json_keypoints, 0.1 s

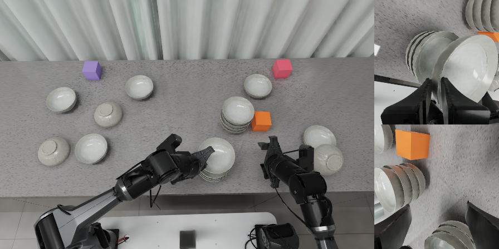R 236 -253 136, 60 10 -80, -79 -11 -61, 65. L 202 -48 159, 28 -47 -84, 42 -73 54, 11. Camera 0 5 850, 44 -2 -90, -3 -100 0
{"right": {"points": [164.2, -264.6, 231.6, 269.4, -247.8, 161.8, 202.3, -257.4, 110.3]}, "left": {"points": [168.4, 8.4, 259.9, 208.4, -58.9, 167.7, 195.5, -36.3, 150.8]}}

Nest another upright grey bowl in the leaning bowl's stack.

{"right": {"points": [164.3, -264.6, 231.6, 269.7, -247.8, 162.0, 202.1, -257.4, 110.1]}, "left": {"points": [169.4, 6.9, 246.2, 206.4, -55.4, 150.0, 198.0, -40.7, 139.4]}}
